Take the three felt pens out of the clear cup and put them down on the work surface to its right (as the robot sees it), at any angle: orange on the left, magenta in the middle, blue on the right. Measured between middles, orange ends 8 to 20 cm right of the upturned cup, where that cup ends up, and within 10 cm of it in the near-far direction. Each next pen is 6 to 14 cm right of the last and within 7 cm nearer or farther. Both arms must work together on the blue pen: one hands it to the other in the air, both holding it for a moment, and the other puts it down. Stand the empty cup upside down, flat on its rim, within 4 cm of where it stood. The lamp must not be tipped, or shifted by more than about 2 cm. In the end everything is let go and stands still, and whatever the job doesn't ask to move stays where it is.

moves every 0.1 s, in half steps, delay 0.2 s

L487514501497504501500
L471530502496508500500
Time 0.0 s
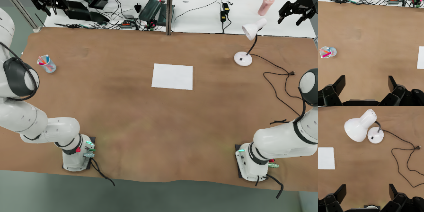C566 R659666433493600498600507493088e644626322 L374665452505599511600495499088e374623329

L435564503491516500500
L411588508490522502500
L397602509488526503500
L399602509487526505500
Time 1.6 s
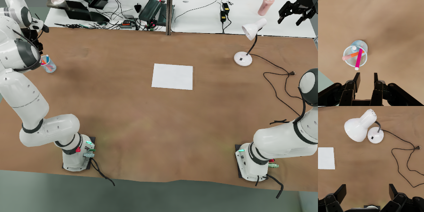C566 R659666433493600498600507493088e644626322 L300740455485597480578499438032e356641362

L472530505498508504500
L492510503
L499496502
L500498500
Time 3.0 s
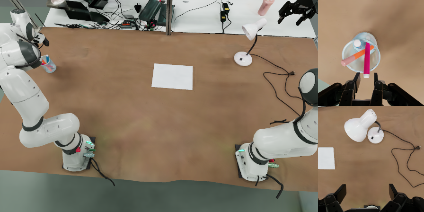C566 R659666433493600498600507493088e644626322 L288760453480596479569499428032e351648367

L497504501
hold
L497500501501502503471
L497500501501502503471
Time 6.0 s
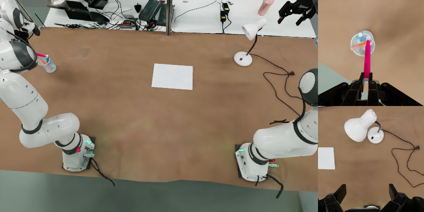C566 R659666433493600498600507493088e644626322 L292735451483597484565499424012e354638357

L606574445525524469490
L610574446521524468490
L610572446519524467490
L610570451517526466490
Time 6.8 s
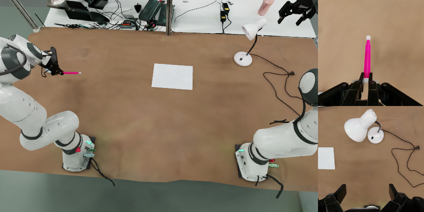C566 R659666433493600498600507493088e644626322 L337765430530595509532499405012e359628341

L607572452509524465490
L586562460507520470490
L566552466504516476490
L534532483501508487490
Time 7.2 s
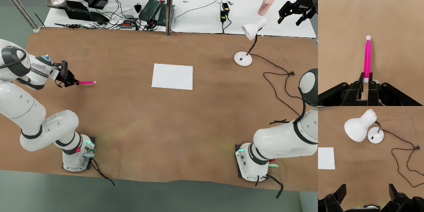C566 R659666433493600498600507493088e644626322 L359779420554584508514500401012e356631346

L512520492
L497510501
L501510498
L499510497
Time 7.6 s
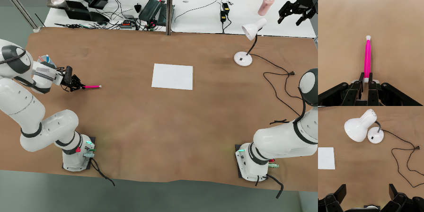C566 R659666433493600498600507493088e644626322 L366786417562578505509500400012e352635351

L499506497
hold
Le491502496
L499502497500500500520e489502495
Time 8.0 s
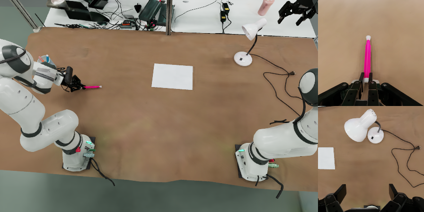C566 R659666433493600498600507493088e644626322 L366787417562578505509500400012e352636352

L497502497500500500520
L499502497500500500520
L502500501500500500511
hold
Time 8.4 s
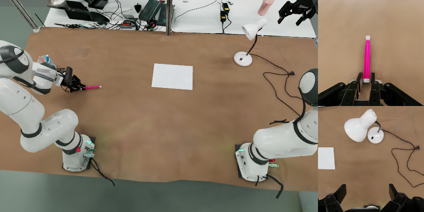C566 R659666433493600498600507493088e644626322 L366787417562578506509500400026e350636351

hold
hold
hold
hold
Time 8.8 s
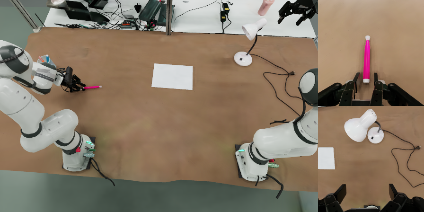C566 R659666433493600498600507493088e644626322 L366787417562578506509500400032e351636351

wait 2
L485488509500504504500
L470478517499508508500
L436446539498518519500
L413428551497526525500
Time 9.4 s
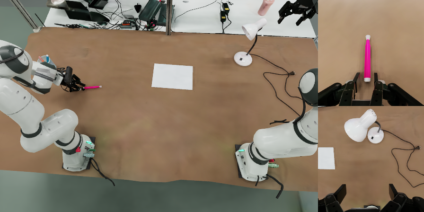C566 R659666433493600498600507493088e644626322 L364786418560580505507501400032e351635351

L397414563498528530500
L397418559500528529500
L394424560502526529500
L399420560502526529500
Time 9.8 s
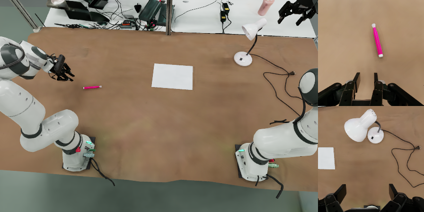C566 R659666433493600498600507493088e644626322 L346771429544590496489501401032e353633348

L398426561504528530500
L394436564507528529500
L392466565509528528500
L392486565509530528500
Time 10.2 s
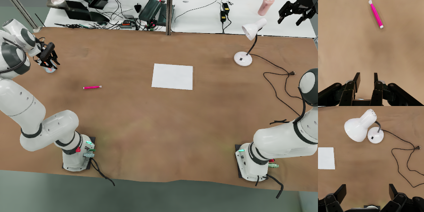C566 R659666433493600498600507493088e644626322 L324755443522597494468501405032e353634350

L393500566514530528500
L395502567514528528500
L404500558513524524500
L414498554512522521500
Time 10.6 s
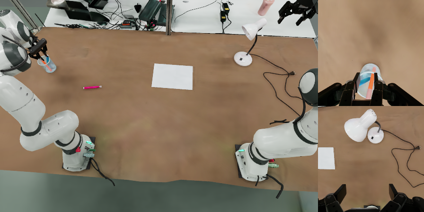C566 R659666433493600498600507493088e644626322 L301752457500600501448501415032e349639355

L447500535509514513500
L473500516504506506500e478510499
L496498505e485502493
L497496503
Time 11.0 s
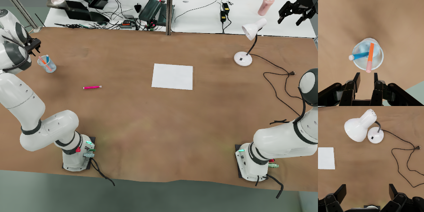C566 R659666433493600498600507493088e644626322 L286752466488599509437500422032e345643359

hold
hold
hold
L496498498
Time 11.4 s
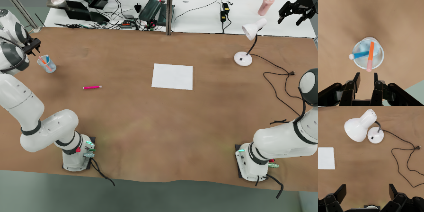C566 R659666433493600498600507493088e644626322 L286752466488599510437500423032e343644359

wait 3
L500506500
L498512499
L496530500
L493542501
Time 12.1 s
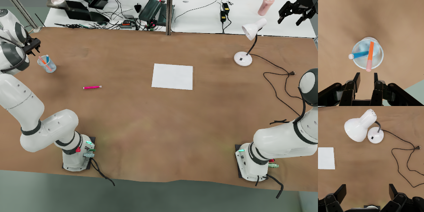C566 R659666433493600498600507493088e644626322 L286752466488599509437500422032e343644359

L494548504
L493544506e475520506
L494528504e478516501
L494518504
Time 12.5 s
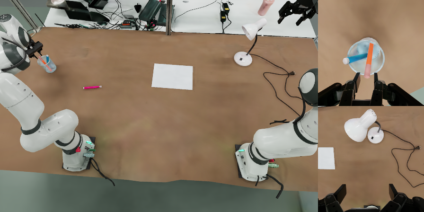C566 R659666433493600498600507493088e644626322 L285761466488599509437500423032e341647361

L497506503
L502500505
L499498502502500501471
L498500499502500501471
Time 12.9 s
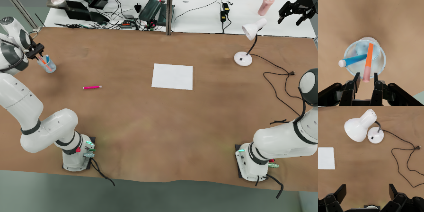C566 R659666433493600498600507493088e644626322 L285764467488599509437500422032e339649362

L498500499500500500474
L500500500500500500484
L500498500500500500491
L500500500500500500491
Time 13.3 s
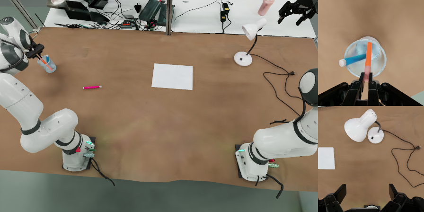C566 R659666433493600498600507493088e644626322 L284764467488599510437500422012e339649362

L500484500500500500491
L500468500
L501428498
L501402498e506470468
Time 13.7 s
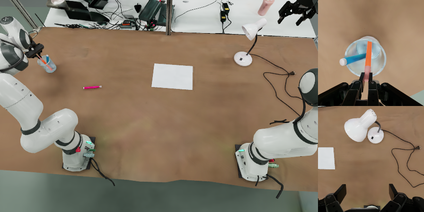C566 R659666433493600498600507493088e644626322 L284762467488599510437500422012e339648361

L502388496e508468464
L500392496
L503424499
L507448503
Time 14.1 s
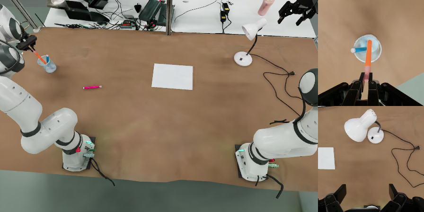C566 R659666433493600498600507493088e644626322 L284742467488599510437500422012e341643355

L502482501
L499496502
hold
hold
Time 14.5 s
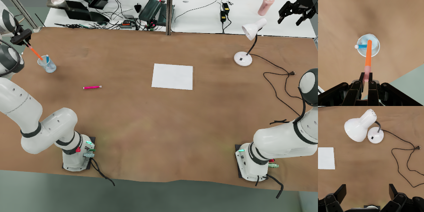C566 R659666433493600498600507493088e644626322 L284733467488599510437500422012e342641353

hold
L515508491496494494490
L525516483492488488490
L556546464483478475490
L575572450477468463490
L587596443476464456490
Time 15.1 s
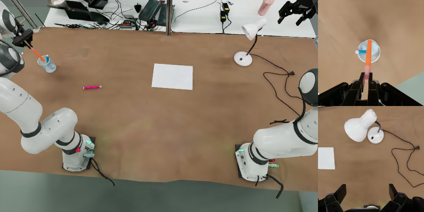C566 R659666433493600498600507493088e644626322 L289736463494600504443500418012e342641354

L586598445479462455490
L588598441482462452490
L587596443486462452490
L587596443492462450490
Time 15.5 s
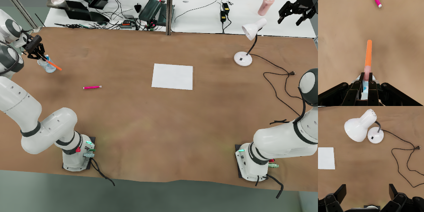C566 R659666433493600498600507493088e644626322 L307755451527596490467499406012e337646356

L587596443494462451490
L579588450497466457490
L570582457502470461490
L543552478504482477490
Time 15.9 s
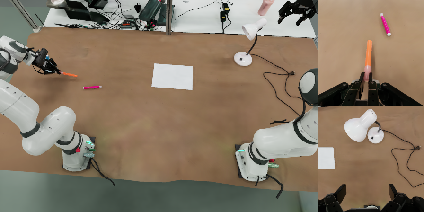C566 R659666433493600498600507493088e644626322 L325775439562579495494499400012e329651355

L520532489502492490490
L505510504
L505508504
L498510499
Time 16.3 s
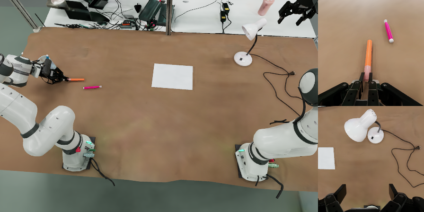C566 R659666433493600498600507493088e644626322 L333786434573569504505500400012e323655354

L498506499
hold
hold
L499500502500500500520
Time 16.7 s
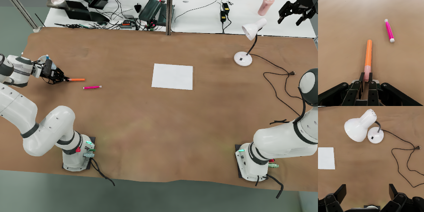C566 R659666433493600498600507493088e644626322 L333787434573568504506500400012e323656354

L500500500500500500520
L500500500500500500520
L500500500500500500511
hold
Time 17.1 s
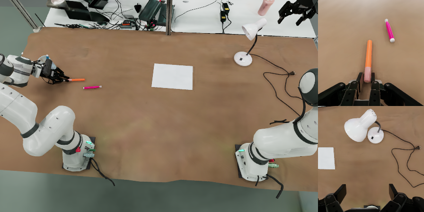C566 R659666433493600498600507493088e644626322 L333787434573569504506500400026e323656354

hold
hold
L485484509499498506500
L471470515500494511500
L439430534496488523500
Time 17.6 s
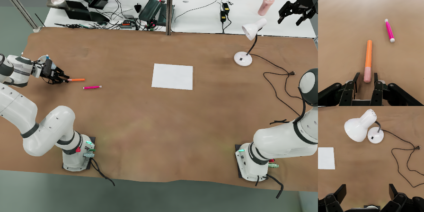C566 R659666433493600498600507493088e644626322 L333787434572569504506500400032e324655354

L419406544494484532500
L405392554494484537500
L411398552492484536500
L404416551491482535500
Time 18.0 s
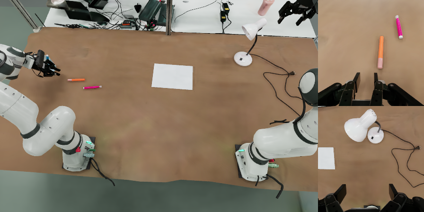C566 R659666433493600498600507493088e644626322 L319771443558581510515501401032e330648352

L397420554490482537500
L400448556488482536500
L404478553486482535500
L424506542488486527500
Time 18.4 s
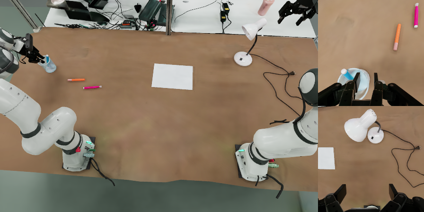C566 R659666433493600498600507493088e644626322 L298753454533594511528501404032e336644353

L444506532492490518500
L474496510496494509500
L489494500
hold
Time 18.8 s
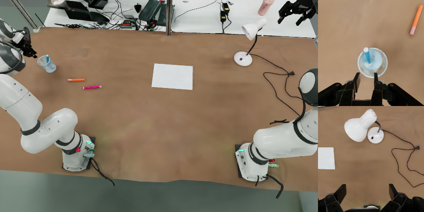C566 R659666433493600498600507493088e644626322 L285752462515599506537500407032e336650360

hold
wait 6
L513500506
L526500512500496500500
L553512524500492500500
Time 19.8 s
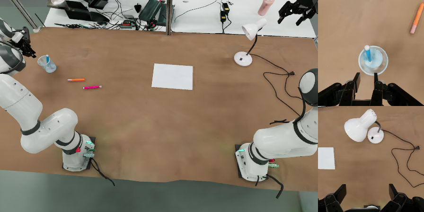C566 R659666433493600498600507493088e644626322 L284752462514599506538500407032e336650360

L569522531501490498500
L562540528501492498500
L539548520500494500500
L514546508
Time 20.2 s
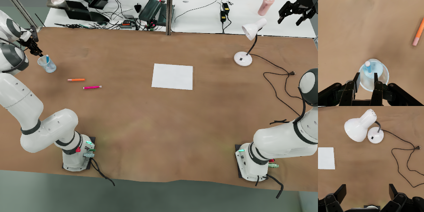C566 R659666433493600498600507493088e644626322 L296755467514599506542500409032e339649362

L504540506
L501520503
L499508502
hold
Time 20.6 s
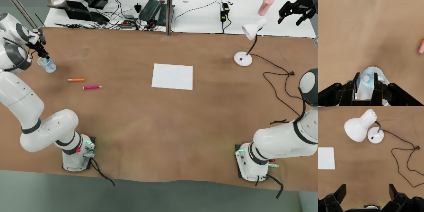C566 R659666433493600498600507493088e644626322 L299763469514599507544500410032e340651364

hold
L499500502500500500471
L499500502500500500471
L499500502500500500473
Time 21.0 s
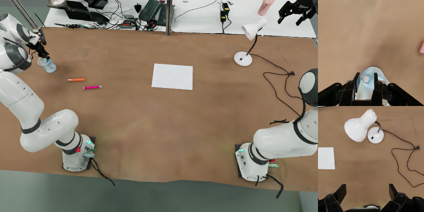C566 R659666433493600498600507493088e644626322 L299764469514599507544500410031e339651365

L500500500500500500484
L500502500500500500491
L500500500501500498491
L500484500501500498491
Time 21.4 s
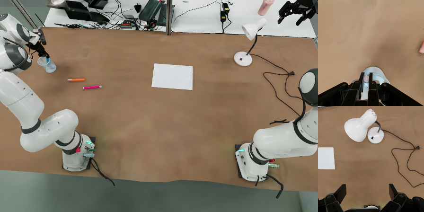C566 R659666433493600498600507493088e644626322 L299764469514599507544500410013e340651364

L500468500
L503428499
L503400497
L503384497
L502390496
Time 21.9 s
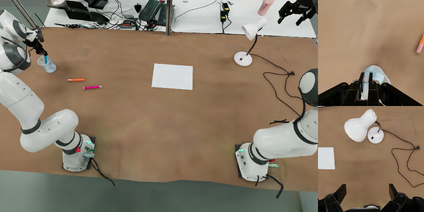C566 R659666433493600498600507493088e644626322 L299754469514599507544500410013e341649363

L503422499
L503446497
L503480499
L503494499
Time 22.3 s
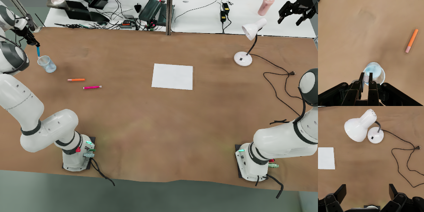C566 R659666433493600498600507493088e644626322 L299734469514599507544500410013e343644359

hold
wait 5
R484506497503498499500 L509500495499496502490
R465510495504496500500 L517500492498492505490
R422524489510494498500 L538502484495482511490
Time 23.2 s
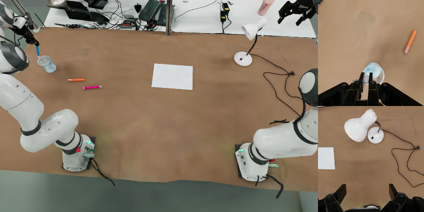C566 R659666433493600498600507493088e644625321 L299733469515599507545500411013e344643358

R396534484514492498500 L551504479492474514490
R377544480516490498500 L560506474491470516490
R382544480518490499500 L556504473491470516490
R383542482518490499484 L554506472492470514490
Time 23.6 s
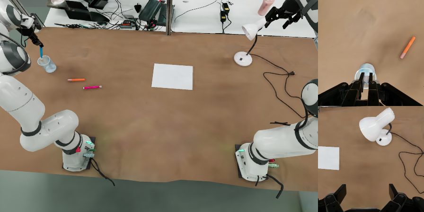C566 R641671431494600505600506500088e641623311 L308733466507600504558499418013e350639355

R379542481518490499484 L556506473490470513490
R377542480518488499470 L555506475488470512490
R380542483517488501480 L558504474488470512490
R378542482516490503468 L556502473488470512490
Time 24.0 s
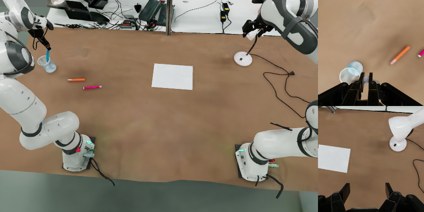C566 R615679427494598517599505509073e637621298 L321734460499600497574499433013e357634352

R378540482516490503475 L556502473486470511490
R379538481517490501485 L558504474484470510490
R379540481517490501495 L557504475485472509490
R378540482519490502500 L556504477486472507490
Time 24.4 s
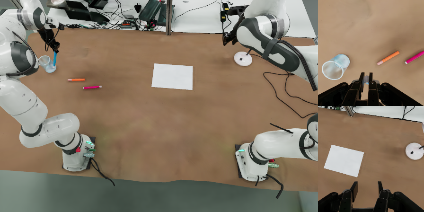C566 R589688423490596527598505519042e635622292 L334735454493599486588499452013e362633351

R379540485518488504500 L556502477484470506490
R381540486516488503500 L558502478484470506490
R379540487515490505500 L562504480485470504490
R377540486515490505500 L560504479485470504490
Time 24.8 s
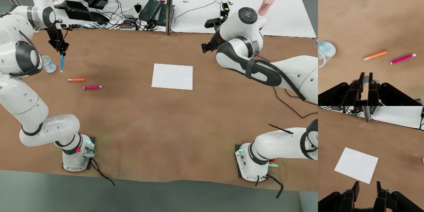C566 R563696419485591538596504528039e633622291 L346736448493596473596500472013e365633353

R378540484516490503500 L559504476484470502490
R379540487516490503500 L560502479484470502490
R376538488517488506500 L563504478482470501490
R378538489516488507500 L560502479483470499490
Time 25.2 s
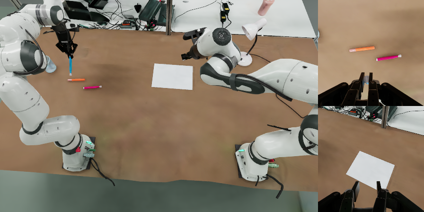C566 R537704415479586546593503536039e628622299 L359737443498592461600500494013e367635357

R378538489516490507500 L562504480484470497490
R376536488516490507500 L560502479486470498490
R372538488516488507500 L564502476484470497490
R374536487516488507500 L565504479484470497490
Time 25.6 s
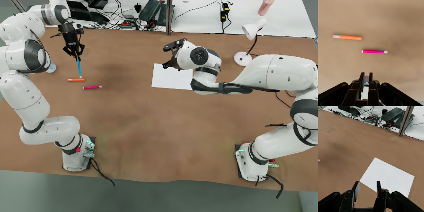C566 R511712411471579553589502545039e623626314 L372738438509587451599500517013e368637360

R375536490516490507500 L561506477485470495490
R374534487516490507500 L561506477485470493490
R372536486516490507500 L564504476485468493490
R374538487514488508500 L564502476487470494490
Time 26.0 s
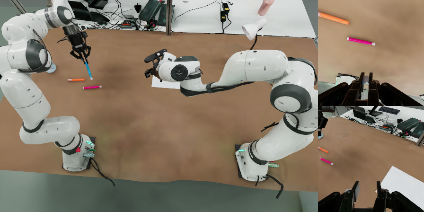C566 R485720407462572558585502553039e612634330 L386739433523580445592500538013e369638361

R373536489516488509500 L562502475488470492490
R373536491515488511500 L561504477489470491490
R370536487515490511500 L556506477489472491490
R375534485513490510500 L540504485492480494490
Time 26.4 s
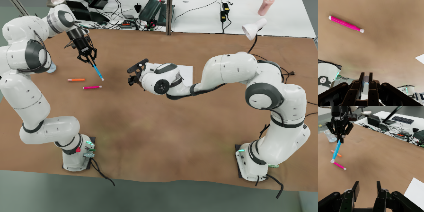C566 R459728403452563561579500561039e596649337 L399739427540572444582500558013e369637360

R380530488513488510500 L526502490497488497490
R415520494510492507500 L510498498500494500490
R444514499506494505500
R478500501
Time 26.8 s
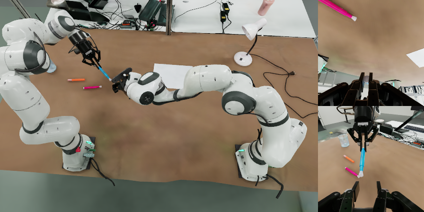C566 R435736400444554562574500567039e581666339 L406740424550568446574500568013e369636358

R494496499
hold
hold
hold
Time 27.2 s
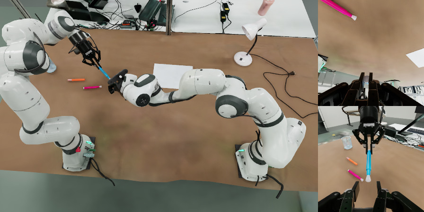C566 R430737400442552563573500568039e577673339 L407740424550568446573500568013e369635357

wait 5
R496504505
R492508507
R481516518
R472522523
R466524526
R468524527
